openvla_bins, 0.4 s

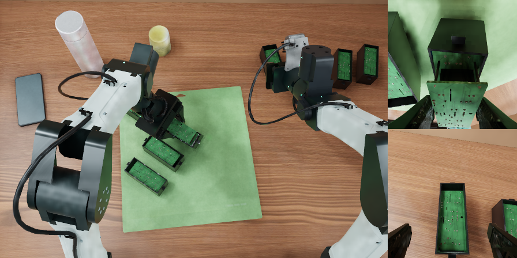R 224 -168 887, -16 -54 83, 98 -18 7, 74. L -45 -4 839, 46 39 80, 53 -84 11, 34. Camera 863, 1 -35 -94

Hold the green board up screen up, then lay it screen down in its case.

128 128 128 128 128 128 201 131 127 135 118 113 134 62
